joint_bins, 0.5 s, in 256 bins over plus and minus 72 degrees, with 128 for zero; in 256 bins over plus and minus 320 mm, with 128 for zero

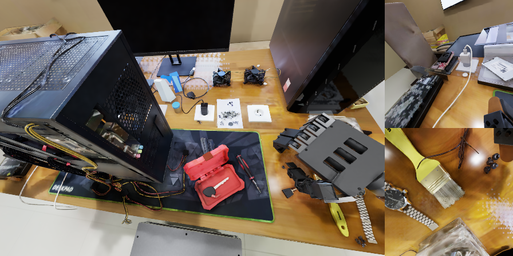R joints 107 -37 35 82 -119 -41 -22, 469 -350 42, 21 6 -98, -96 -18 -21, 41, tips -96 -76 146, -98 -116 149, -74 -135 148, -37 -90 42, -19 -109 35. L joints -62 -59 -140 114 -111 -59 -65, 510 471 113, 53 48 -70, 82 -51 27, 97, tips -95 63 157, -137 165 150, -113 186 147, -37 90 43, -19 109 34. Camera 283 -124 499, 51 17 -84, 12 -98 -12

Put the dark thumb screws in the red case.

119 123 131 126 133 124 117 68 128 128 128 128 128 128 128 128 128 128 128 128 128 128 128 128 128 128 128 128 128 128 162 128 128 128 128 128 128 128 128 128 128 128 128 128 128 128
